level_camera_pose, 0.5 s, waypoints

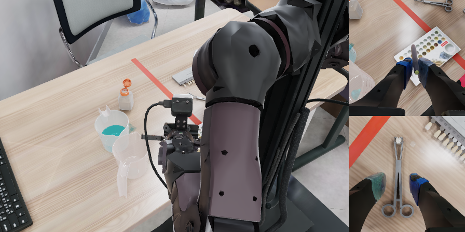R 95 703 754, -49 86 13, 25 0 97, 26. L 19 605 507, 6 59 81, 100 1 -8, 6. Camera 748, 0 74 67, 100 0 0
R524676438451586513525500597026 L505651377506559581600501492006

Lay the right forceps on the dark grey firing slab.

R524684438451586513526500596024 L505651377506559581600501492000
